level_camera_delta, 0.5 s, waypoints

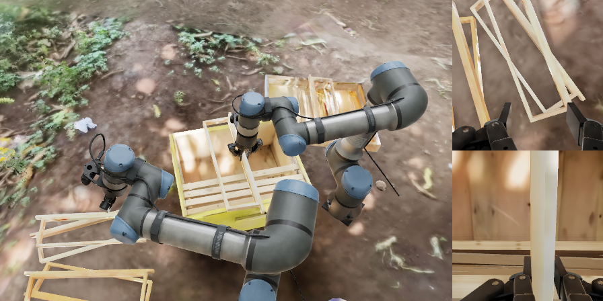R 68 1074 801, -5 100 3, 97 4 25, 23. L -385 1012 570, -34 94 10, 29 0 96, 57. Camera 1349, 0 79 61, 100 0 0

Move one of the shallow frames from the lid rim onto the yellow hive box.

R500506500500500500477 L500500500500500500499
